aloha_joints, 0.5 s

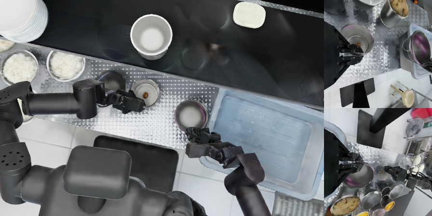R joints 75 -66 -42 -137 1 2 42, 239 -246 211, 23 52 -82, 95 7 30, 7. L joints -45 39 -81 -117 14 49 -30, 310 -26 94, 3 -50 -86, -99 10 -9, 10. Camera 198 -137 1509, 9 1 -100, 21 -98 0
[-0.788, 0.689, -1.413, -2.040, 0.244, 0.861, -0.525, 0.10, 1.310, -1.149, -0.725, -2.398, 0.015, 0.040, 0.735, 0.07]

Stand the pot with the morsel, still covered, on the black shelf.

[-0.831, 0.775, -1.386, -2.337, 0.293, 1.038, -0.543, 0.00, 1.310, -1.149, -0.725, -2.398, 0.015, 0.040, 0.735, 0.00]
